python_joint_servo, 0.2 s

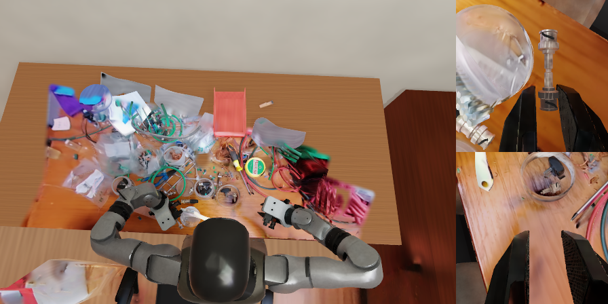R joints 7 -114 23 -42 62 -5 18, 167 -113 117, 24 66 -71, 94 -34 0, 21. L joints -32 75 -52 5 6 -50 -63, 136 174 14, -30 -40 -87, -57 80 -17, 14. Camera 48 -2 1051, 31 1 -95, 5 -100 1
right.servo_j([0.130, -1.996, 0.404, -0.741, 1.090, -0.089, 0.307])
right.gripper.move(0.021)
left.servo_j([-0.564, 1.311, -0.903, 0.090, 0.107, -0.865, -1.103])
left.gripper.move(0.014)

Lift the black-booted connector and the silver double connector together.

right.gripper.move(0.020)
left.servo_j([-0.562, 1.312, -0.903, 0.095, 0.107, -0.870, -1.103])
left.gripper.move(0.026)
